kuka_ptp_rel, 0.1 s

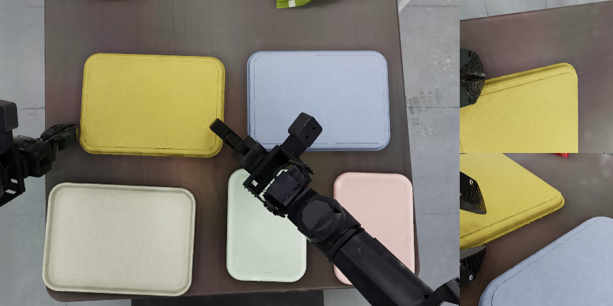R joints -18 -17 53 -65 -107 4 -17, 453 -2 -137, 53 45 -72, -45 -57 -69, 43. L joints -19 39 -36 -59 47 25 -18, 468 314 -148, 49 -35 -80, -29 -93 23, 2. Camera 300 -8 851, 10 -1 -99, -4 -100 1

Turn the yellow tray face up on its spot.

R: PTP_REL {A1 0.01, A2 0.13, A3 0.05, A4 -0.02, A5 0.00, A6 0.07, A7 0.19}
R: GRIP(43.7)
L: PTP_REL {A1 -0.12, A2 -0.09, A3 0.02, A4 0.03, A5 0.12, A6 0.28, A7 -0.43}
L: GRIP(2.3)
